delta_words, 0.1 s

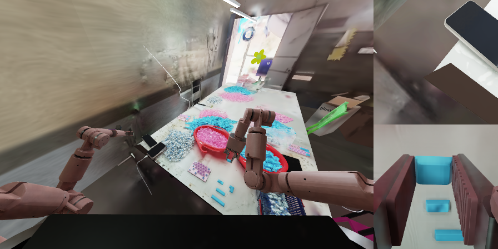R 266 570 390, 0 100 0, 81 0 -58, 23. L -441 524 573, -2 69 73, 100 0 2, 81. Base. Camera 704, 0 61 80, 100 0 0

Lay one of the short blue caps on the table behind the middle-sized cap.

R left 27 down 32 near 17 tipaway 0 close 5 L right 0 B500500500
